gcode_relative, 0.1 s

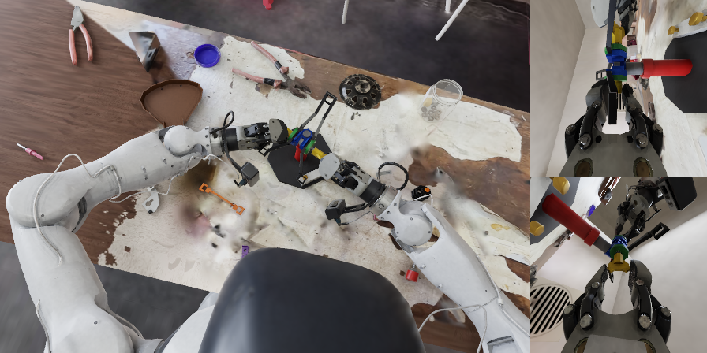R 473 -54 150, 43 90 2, -65 30 70, 37. L 516 62 150, 34 -94 2, 2 -1 -100, 16. Camera 159 27 868, 31 7 -95, 22 -98 0

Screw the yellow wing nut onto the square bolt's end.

T1 G91 G1 X1.0 Y0.9 Z0.2 A4.3 B9.0 C0.3 S0.0
T2 G91 G1 X0.4 Y0.5 Z0.3 A0.0 B0.0 C0.2 S0.0
